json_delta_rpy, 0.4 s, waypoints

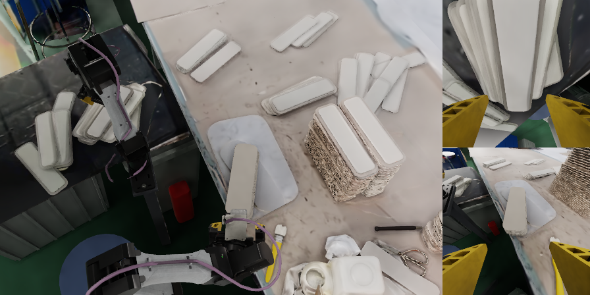R 236 -100 115, 32 78 -53, 94 -32 10, 94. L -92 512 0, 4 -3 -100, 78 -63 5, 89. Camera 83 -496 1225, 13 50 -85, 97 -26 0

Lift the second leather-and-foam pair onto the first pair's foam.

{"right": {"rotation": {"roll": 0.0, "pitch": -0.1, "yaw": 0.1}}, "left": {"position": {"x": 0.7, "y": -2.8, "z": 68.2}, "rotation": {"roll": -0.9, "pitch": -0.4, "yaw": 0.0}, "grip": 0.96}}
